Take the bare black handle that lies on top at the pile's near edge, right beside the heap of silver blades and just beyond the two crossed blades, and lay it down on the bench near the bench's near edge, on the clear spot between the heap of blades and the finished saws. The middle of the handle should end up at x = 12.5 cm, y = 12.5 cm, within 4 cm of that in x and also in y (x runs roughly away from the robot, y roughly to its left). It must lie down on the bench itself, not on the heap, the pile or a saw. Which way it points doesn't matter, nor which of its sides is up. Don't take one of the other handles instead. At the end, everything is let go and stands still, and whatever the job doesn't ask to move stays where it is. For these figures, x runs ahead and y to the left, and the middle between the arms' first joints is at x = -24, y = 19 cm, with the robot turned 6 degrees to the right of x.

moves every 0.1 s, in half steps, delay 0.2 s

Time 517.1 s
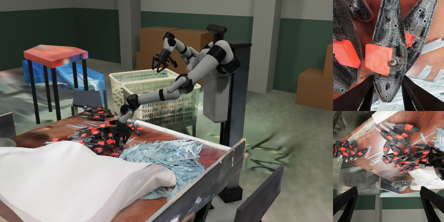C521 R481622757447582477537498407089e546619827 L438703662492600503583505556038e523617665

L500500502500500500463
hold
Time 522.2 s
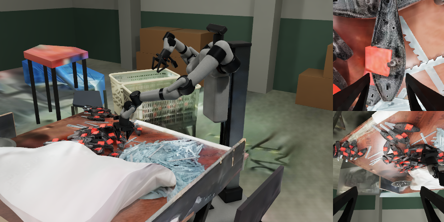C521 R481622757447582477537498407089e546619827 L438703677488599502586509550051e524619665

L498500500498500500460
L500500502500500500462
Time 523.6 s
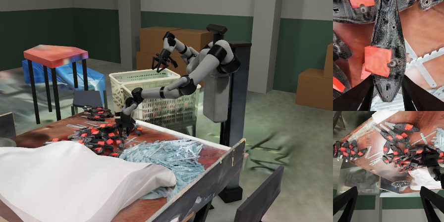C521 R481622757447582477537498407089e546619827 L443694682487599504590510543038e528616658

L628520533499548496490
L624522534498548498490
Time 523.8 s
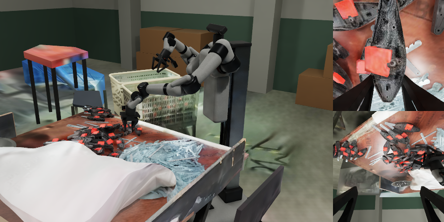C521 R481622757447582477537498407089e546619827 L457692687488599505597510524038e535614648

L595530526500538500490
L571540524500530502490
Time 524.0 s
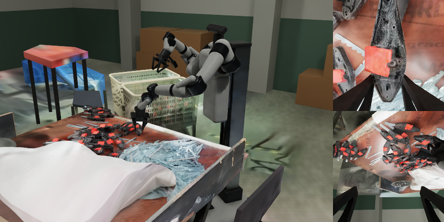C521 R481622757447582477537498407089e546619827 L469695692491599507599509507038e540613643

L539544510498516502490
L529546506500508500490
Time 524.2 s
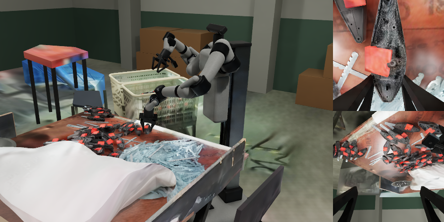C521 R481622757447582477537498407089e546619827 L473698693490599507599510499038e541613641

L515538505
L510532500
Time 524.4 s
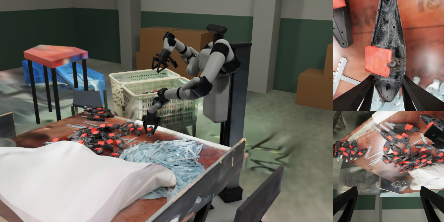C521 R481622757447582477537498407089e546619827 L477702695490599508599510496038e543615641

L504522499
L502514500
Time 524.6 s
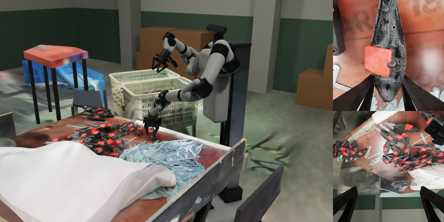C521 R481622757447582477537498407089e546619827 L478705694490599508599510496038e543617641

L500506502
hold
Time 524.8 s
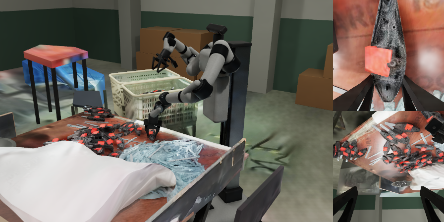C521 R481622757447582477537498407089e546619827 L478706694490599508599510496038e543617641

hold
hold
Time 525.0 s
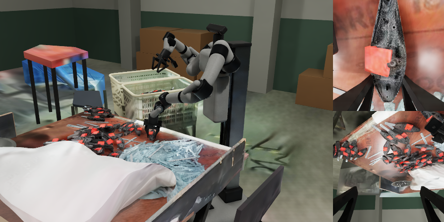C521 R481622757447582477537498407089e546619827 L478706694490599508599510496038e543617641

hold
hold
hold
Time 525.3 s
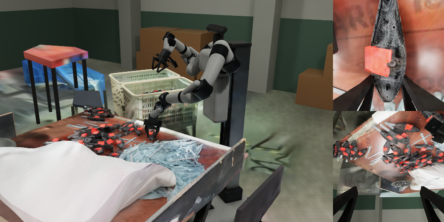C521 R481622757447582477537498407089e546619827 L478706694490599507599511496038e543617641

hold
L502502500498500500514
L502502500498500500514
L502500500500500498513
L498498498
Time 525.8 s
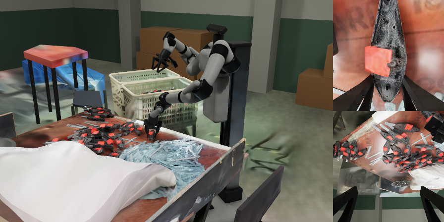C521 R481622757447582477537498407089e546619827 L478707695490599507599510495049e543617641

hold
hold
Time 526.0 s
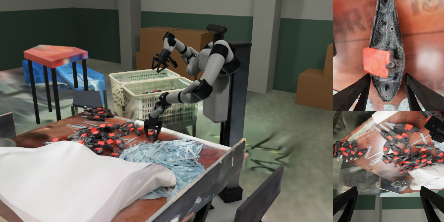C521 R481622757447582477537498407089e546619827 L478707695490599507599510495050e543617641

hold
L498488498500498500508
L498476498500498500508
L501448504500500500517
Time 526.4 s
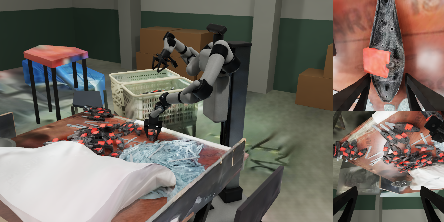C521 R481622757447582477537498407089e546619827 L478707695490599507599510495053e543617641

L500422508500500500513
L497416514500500502507
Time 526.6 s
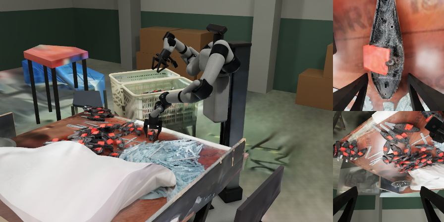C521 R481622757447582477537498407089e546619827 L479704695491599507599510496062e543615641

L498426512
L502450511
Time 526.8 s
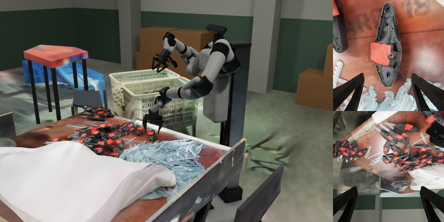C521 R481622757447582477537498407089e546619827 L478695696490599507599510496069e543611640

L503466507
L504484503
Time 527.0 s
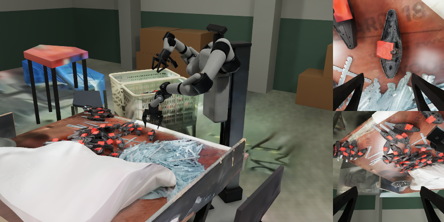C521 R481622757447582477537498407089e546619827 L478690697489599507599511496069e542608639

L504492503
L504494503
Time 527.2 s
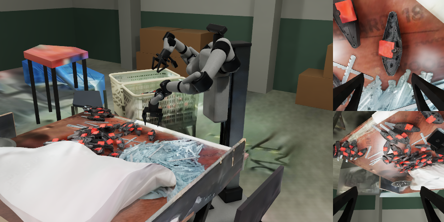C521 R481622757447582477537498407089e546619827 L478688697489599506599511496069e542607639

L504496503
L504496503
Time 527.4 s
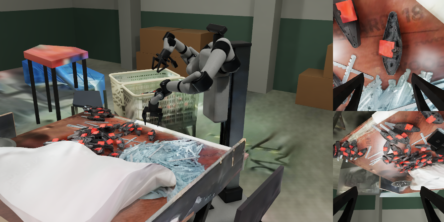C521 R481622757447582477537498407089e546619827 L478688697490599507599511496069e542607639

L504496503
L502496502
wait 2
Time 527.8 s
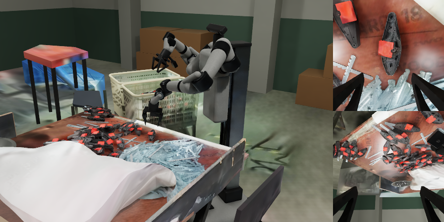C521 R481622757447582477537498407089e546619827 L478688697490599507599510496069e542607639

hold
hold
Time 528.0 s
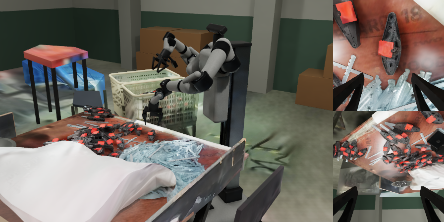C521 R481622757447582477537498407089e546619827 L478688697490599507599510496069e542607639

hold
hold
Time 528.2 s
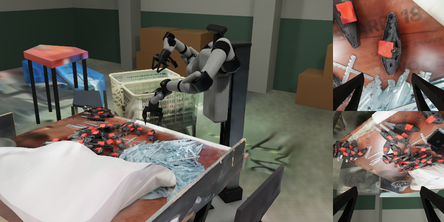C521 R481622757447582477537498407089e546619827 L478688697490599507599510496069e542607639

hold
hold
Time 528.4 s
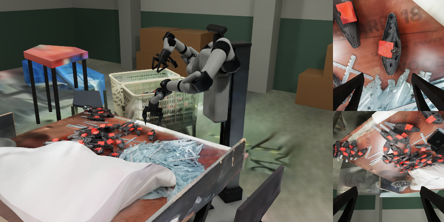C521 R481622757447582477537498407089e546619827 L478688697490599507599510496069e542607639

hold
hold
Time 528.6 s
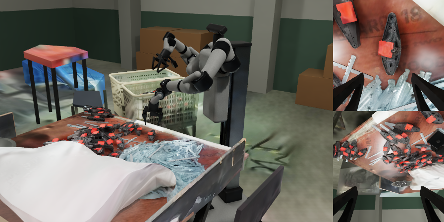C521 R481622757447582477537498407089e546619827 L478688697490599507599510496069e542607639

hold
hold
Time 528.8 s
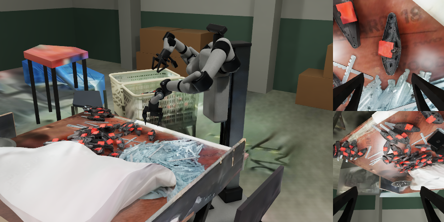C521 R481622757447582477537498407089e546619827 L478688697490599507599510496069e542607639

hold
hold
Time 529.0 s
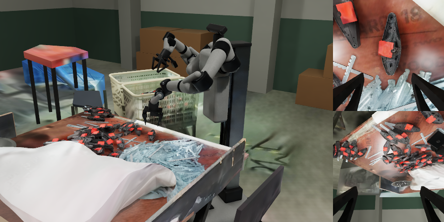C521 R481622757447582477537498407089e546619827 L478688697490599507599510496069e542607639

done
